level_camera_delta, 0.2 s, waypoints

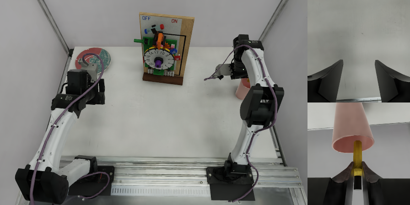R 448 784 593, 36 93 12, -3 -12 99, 15. L -260 757 459, 7 71 70, 100 0 -9, 60. Camera 962, -1 87 50, 100 1 0

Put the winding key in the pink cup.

R501508504504499500485 L500500500500500500501
